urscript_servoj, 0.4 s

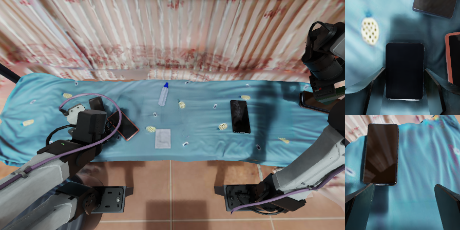R joints -22 120 102 -66 60 82, 342 -557 139, -27 -83 -49, -95 30 2, 86. L joints -15 63 19 -15 -36 -41, 227 303 20, 56 45 -69, 61 -79 -3, 54. Camera 56 7 563, 42 0 -91, -1 -100 0
servoj([-0.3793, 2.0949, 1.7846, -1.1466, 1.0545, 1.4252]) # right
rq_move(3) # right
servoj([-0.2609, 1.1004, 0.3353, -0.2589, -0.6211, -0.7191]) # left
rq_move(98) # left

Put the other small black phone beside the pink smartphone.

rq_move(0) # right
servoj([-0.2526, 1.0931, 0.3098, -0.2015, -0.6169, -0.6899]) # left
rq_move(161) # left
